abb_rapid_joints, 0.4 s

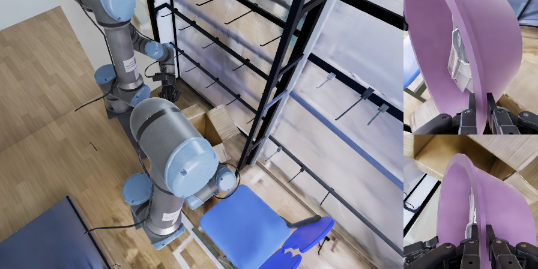R joints -75 -106 -157 0 139 68, 253 -151 648, -13 75 -65, -80 -46 -38, 10. L joints -52 -96 -148 -77 62 183, 238 149 632, -26 -78 -57, -78 51 -35, 14. Camera 108 -606 1639, 19 47 -86, 93 -38 0
T_ROB_R: MoveAbsJ [-75.2,-105.7,-157.3,-0.5,138.8,67.5], vmax, fine, tool0;
T_ROB_R: g_MoveTo 10.4;
T_ROB_L: MoveAbsJ [-52.5,-96.2,-147.6,-76.5,62.2,183.2], vmax, fine, tool0;
T_ROB_L: g_MoveTo 13.8;

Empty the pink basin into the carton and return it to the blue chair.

T_ROB_R: MoveAbsJ [-70.7,-107.3,-157.1,0.3,139.4,73.7], vmax, fine, tool0;
T_ROB_R: g_MoveTo 0.2;
T_ROB_L: MoveAbsJ [-48.3,-98.9,-147.0,-78.7,66.8,182.8], vmax, fine, tool0;
T_ROB_L: g_MoveTo 0.2;
